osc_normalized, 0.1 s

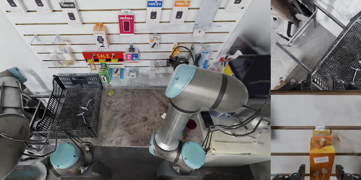R 610 -301 449, 94 -2 -34, -2 -100 2, 62. L 271 678 421, 7 6 -100, 64 -77 0, 37. Camera -128 -32 1162, 55 0 -83, 0 -100 0

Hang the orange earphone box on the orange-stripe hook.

[0.000, 0.000, 0.000, 0.000, 0.000, 0.000, 0.18, 0.000, 0.000, 0.000, 0.000, 0.000, 0.000, 0.17]
